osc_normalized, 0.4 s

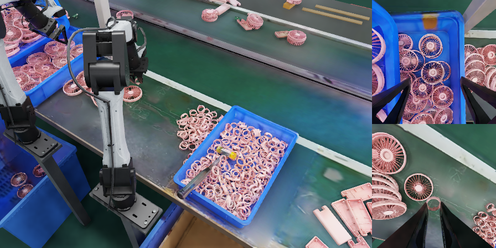R 373 40 92, 21 6 -98, 46 -89 4, 25. L 346 429 151, 40 1 -92, 4 -100 1, 97. Camera -215 -559 775, 55 36 -75, 55 -84 0

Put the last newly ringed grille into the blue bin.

[0.004, 0.069, -0.089, -0.012, 0.028, 0.116, 0.71, 0.000, 0.000, 0.000, 0.000, 0.000, 0.000, -1.00]
